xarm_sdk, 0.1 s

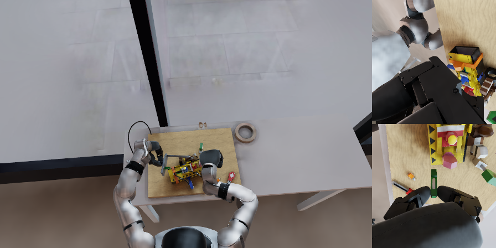R 346 -123 117, 7 -25 -97, 97 24 1, 10, tips -10 68 124, -10 86 122, -47 34 57. L 337 105 165, -65 -50 -57, 73 -22 -64, 15, tips 23 67 119, 27 89 124, 51 33 44. Camera -41 -21 1173, 49 0 -87, -3 -100 -2
right.set_servo_cartesian([346.3, -122.7, 116.5, 179.3, 15.0, 103.5])
right.set_gripper_position(90)
right.move_thumb(-10.3, 68.3, 124.1)
right.move_index(-9.9, 86.4, 121.9)
right.move_middle(-47.3, 34.5, 56.9)
left.set_servo_cartesian([337.1, 104.5, 165.0, -131.7, 30.5, 103.0])
left.set_gripper_position(136)
left.move_thumb(22.7, 66.6, 118.6)
left.move_index(27.2, 89.3, 123.9)
left.move_middle(51.0, 33.2, 44.4)

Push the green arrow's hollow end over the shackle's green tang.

right.set_servo_cartesian([341.4, -115.5, 144.2, 173.0, 10.6, 107.1])
right.set_gripper_position(0)
right.move_index(-10.1, 86.9, 122.1)
left.set_gripper_position(0)
left.move_index(27.2, 89.4, 123.9)
